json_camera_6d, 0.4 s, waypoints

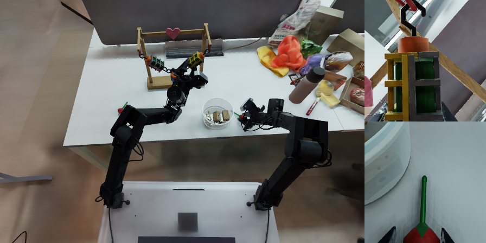R 306 -22 973, -51 -8 86, 69 -63 35, 39. L 39 -255 834, 29 -95 14, 69 31 65, 44. Camera 865, -1 -48 -87
{"right": {"position": [0.306, -0.022, 0.973], "rotation": [-0.509, -0.774, -0.377, 0.694, -0.628, 0.352], "gripper": 0.039}, "left": {"position": [0.039, -0.255, 0.834], "rotation": [0.661, 0.097, -0.744, 0.691, 0.306, 0.654], "gripper": 0.044}}

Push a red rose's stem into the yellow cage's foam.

{"right": {"position": [0.309, -0.023, 0.975], "rotation": [-0.509, -0.779, -0.365, 0.708, -0.621, 0.338], "gripper": 0.039}, "left": {"position": [0.040, -0.255, 0.835], "rotation": [0.663, 0.092, -0.743, 0.689, 0.311, 0.654], "gripper": 0.029}}
